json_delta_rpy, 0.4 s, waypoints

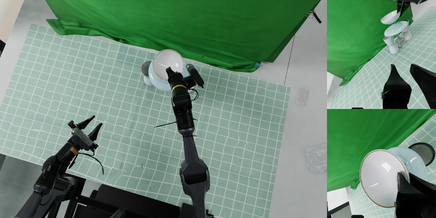R 551 -41 228, 63 21 -75, -45 -69 -57, 11. L 286 219 210, 89 -33 -31, -44 -76 -48, 36. Camera 209 -82 1299, 18 5 -98, 27 -96 0

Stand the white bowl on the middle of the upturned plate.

{"right": {"position": {"x": 0.8, "y": -2.3, "z": -12.3}, "rotation": {"roll": -0.5, "pitch": 2.3, "yaw": -0.2}, "grip": 0.00}, "left": {"position": {"x": 0.0, "y": 0.1, "z": -0.1}}}
